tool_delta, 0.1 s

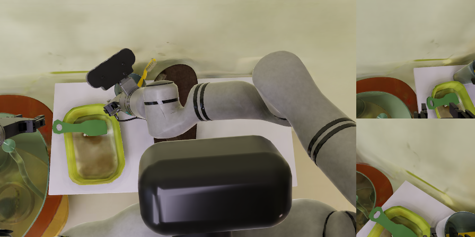R -137 1007 344, -35 88 33, 77 6 64, 28. L -310 935 274, 19 87 45, 98 -17 -8, 45. Camera 1127, 0 96 28, 100 0 0

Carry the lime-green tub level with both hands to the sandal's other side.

R493495472505496512501 L479505518493493491490
